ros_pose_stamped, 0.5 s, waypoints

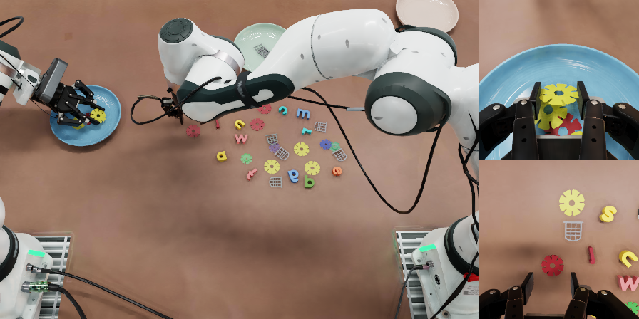R 375 109 62, 0 0 -100, -1 -100 0, 53. L 413 382 27, -17 -77 -62, -98 22 0, 41. Camera -214 -5 1083, 42 -1 -91, -2 -100 0
right_pose: {position: {x: 0.3750, y: 0.1090, z: 0.0625}, orientation: {x: 1.000, y: -0.007, z: 0.000, w: 0.000}}
right_gripper: {position: 0.0529}
left_pose: {position: {x: 0.4131, y: 0.3815, z: 0.0265}, orientation: {x: 0.562, y: -0.701, z: 0.272, w: 0.343}}
left_gripper: {position: 0.0411}

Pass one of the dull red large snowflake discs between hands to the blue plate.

right_pose: {position: {x: 0.3725, y: 0.1123, z: 0.0278}, orientation: {x: 1.000, y: -0.007, z: 0.000, w: 0.000}}
right_gripper: {position: 0.0531}
left_pose: {position: {x: 0.4125, y: 0.3822, z: 0.0278}, orientation: {x: 0.563, y: -0.701, z: 0.272, w: 0.343}}
left_gripper: {position: 0.0528}
